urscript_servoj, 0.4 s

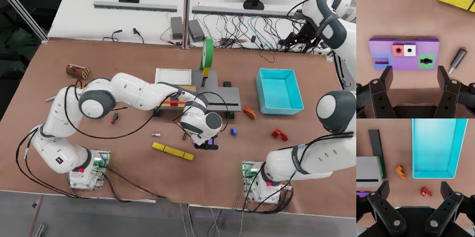R joints 0 2 -5 -93 0 91 -5, 549 -569 427, -8 -1 -100, 3 -100 0, 87. L joints -38 49 -49 -91 48 119 76, 177 -150 100, 13 1 -99, -1 100 1, 66. Camera -163 -22 1113, 41 2 -91, 7 -100 1
servoj([0.0043, 0.0359, -0.0788, -1.6271, -0.0074, 1.5960, -0.0852]) # right
rq_move(0) # right
servoj([-0.6676, 0.8472, -0.8585, -1.5904, 0.8462, 2.0789, 1.3256]) # left
rq_move(61) # left

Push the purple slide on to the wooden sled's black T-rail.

servoj([-0.6774, 1.0163, -0.8586, -1.4528, 0.8175, 2.1025, 1.4249]) # left
rq_move(62) # left
